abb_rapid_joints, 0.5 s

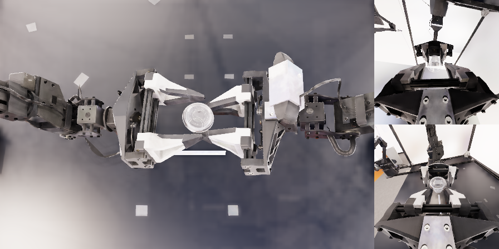R joints -2 -5 52 1 -32 7, 16 -23 172, 3 96 -26, 99 -7 -14, 31. L joints 6 19 48 8 -81 169, 20 -14 189, -3 -97 25, 99 -7 -14, 60. Camera -161 -4 798, 27 1 -96, 0 -100 -1
T_ROB_R: MoveAbsJ [-2.2,-5.0,52.3,1.1,-31.8,7.2], vmax, fine, tool0;
T_ROB_R: g_MoveTo 30.9;
T_ROB_L: MoveAbsJ [5.5,18.6,47.6,7.6,-81.2,168.5], vmax, fine, tool0;
T_ROB_L: g_MoveTo 60.2;

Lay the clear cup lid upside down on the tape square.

T_ROB_R: MoveAbsJ [-2.2,-4.3,52.2,0.8,-31.6,7.3], vmax, fine, tool0;
T_ROB_R: g_MoveTo 0.0;
T_ROB_L: MoveAbsJ [5.4,18.9,47.4,7.8,-81.0,168.4], vmax, fine, tool0;
T_ROB_L: g_MoveTo 0.0;
